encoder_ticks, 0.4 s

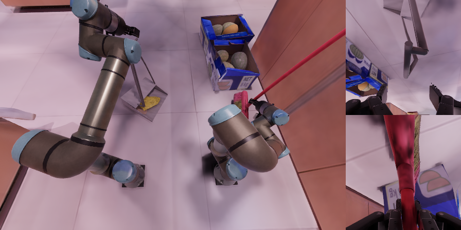R joints 24 -102 145 -165 -47 -30, 448 -526 217, 78 -6 -62, 26 94 23, 21. L joints 71 -95 75 -116 -91 1, 606 237 615, 67 -23 -71, 33 95 0, 68. Camera -123 37 1065, 48 0 -87, -2 -100 -1
2324,884,3693,174,1513,1706,21,2859,973,2899,731,1017,2058,68

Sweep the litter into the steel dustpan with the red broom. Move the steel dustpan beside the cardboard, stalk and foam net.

2326,924,3663,187,1513,1682,0,2859,973,2899,731,1017,2058,68
